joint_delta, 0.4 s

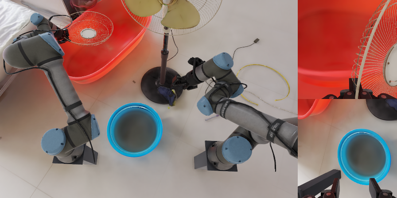R joints -46 -75 -137 -33 113 52, 321 -150 644, 3 53 -85, -4 -85 -53, 48. L joints -60 -148 -67 -48 69 -31, 822 632 397, 30 -23 -93, 81 -46 38, 4. Camera -158 -13 1544, 41 1 -91, 4 -100 1

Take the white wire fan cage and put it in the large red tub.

R500500500500500500499 L499447526527500500496
